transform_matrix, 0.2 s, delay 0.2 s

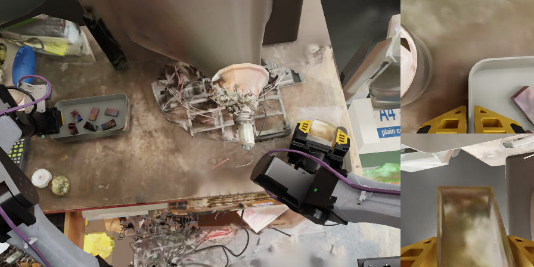R 285 -158 147, 86 -40 -32, 43 90 4, 51. L 450 504 40, 55 -5 -83, -6 -100 1, 2. Camera -13 6 869, 40 11 -91, -5 -99 -15
right matrix: -0.267 0.430 0.863 0.285 0.173 0.902 -0.396 -0.158 -0.948 0.044 -0.315 0.147; gripper: 0.051
left matrix: 0.830 -0.062 0.554 0.450 -0.045 -0.998 -0.046 0.504 0.556 0.013 -0.831 0.040; gripper: 0.002

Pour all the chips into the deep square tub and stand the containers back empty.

right matrix: -0.234 0.442 0.866 0.285 0.105 0.897 -0.430 -0.162 -0.967 -0.009 -0.256 0.148; gripper: 0.011
left matrix: 0.815 -0.069 0.575 0.452 -0.053 -0.998 -0.045 0.504 0.577 0.006 -0.817 0.076; gripper: 0.000
